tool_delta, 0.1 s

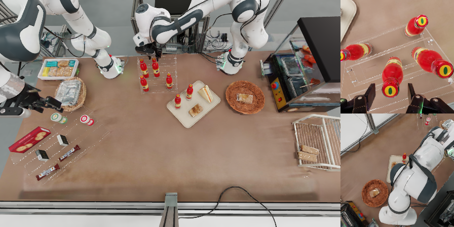R -143 802 740, 2 100 2, -95 2 31, 56. Camera 1067, -3 93 37, 100 3 0

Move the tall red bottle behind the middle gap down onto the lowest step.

R501498505499502499501
